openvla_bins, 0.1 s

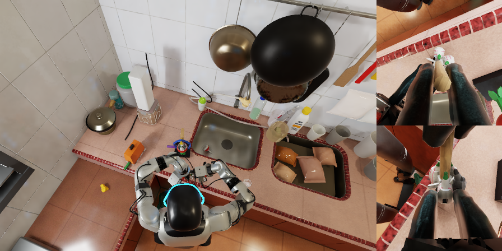R 41 269 1105, -71 34 62, -19 -94 29, 17. L -11 264 1061, 18 47 86, -70 -56 45, 12. Camera 1131, 2 -54 -84

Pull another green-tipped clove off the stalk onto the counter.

132 128 128 126 126 133 4 128 128 128 128 128 128 0
